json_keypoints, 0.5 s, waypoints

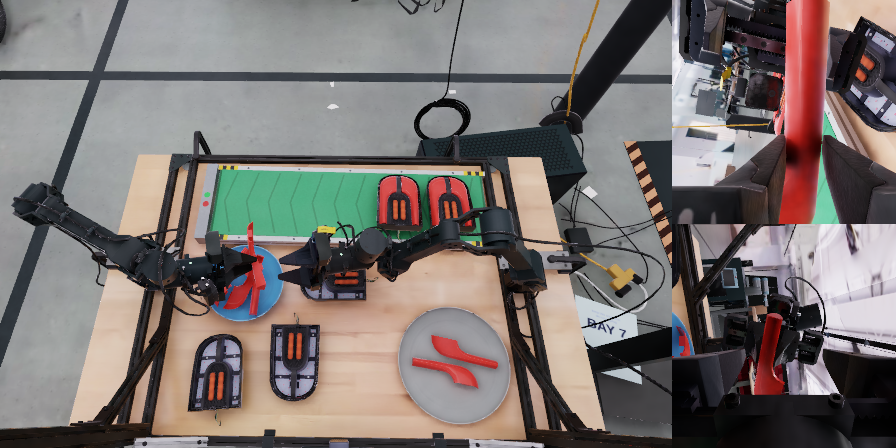R -32 117 205, -23 96 17, 10 -15 98, 79. L -12 192 189, 23 -95 -23, -31 15 -94, 19. Camera -299 3 1034, 41 1 -91, 1 -100 0
{"right": {"points": [-4.5, 2.1, 184.3, -36.7, 124.8, 156.3, -26.4, 109.5, 253.9]}, "left": {"points": [-39.5, 305.7, 216.8, -17.9, 195.2, 170.9, -5.4, 189.3, 207.9]}}

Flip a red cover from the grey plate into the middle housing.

{"right": {"points": [-9.5, -35.3, 238.4, -5.6, 88.8, 200.3, -53.7, 77.0, 286.5]}, "left": {"points": [-39.2, 305.7, 217.0, -17.0, 194.8, 173.3, -6.0, 189.6, 205.9]}}
